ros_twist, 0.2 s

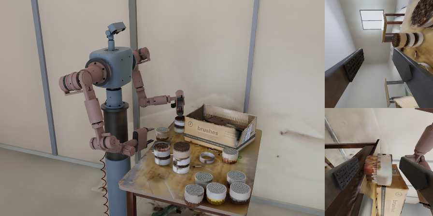R 204 139 37, 25 96 -10, 4 10 99, 81. L 434 54 276, 30 -95 -5, 0 5 -100, 57. Camera 941 -1679 953, -32 88 -34, 94 34 0

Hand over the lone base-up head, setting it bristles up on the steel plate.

right_twist: {linear: {x: 0.000, y: 0.000, z: 0.000}, angular: {x: 0.00, y: 0.00, z: 0.00}}
right_gripper: {position: 0.082}
left_twist: {linear: {x: 0.002, y: -0.012, z: 0.015}, angular: {x: -0.17, y: -0.02, z: 0.01}}
left_gripper: {position: 0.056}
